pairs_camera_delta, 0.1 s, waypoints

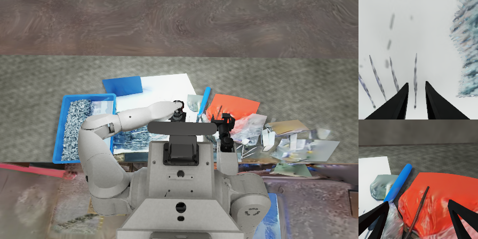R 242 -20 1243, 0 -72 69, 100 2 2, 89. L -13 12 1363, -2 37 93, -99 -16 4, 25. Camera 1285, 1 -36 -93

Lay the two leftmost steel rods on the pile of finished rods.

R: position x=+0 y=+1 z=+2 grip=-1 | L: position x=+2 y=+3 z=+1 rotation rx=+0.3 ry=+0.1 rz=+0.3 grip=-25
